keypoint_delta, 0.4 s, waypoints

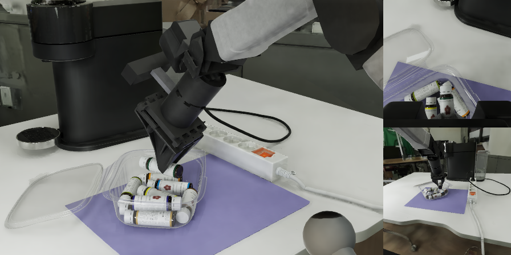R -40 357 731, -50 78 39, 58 -3 81, 20. Camera 421, 0 37 93, 100 0 0

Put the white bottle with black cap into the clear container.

R501512491510503506486506475
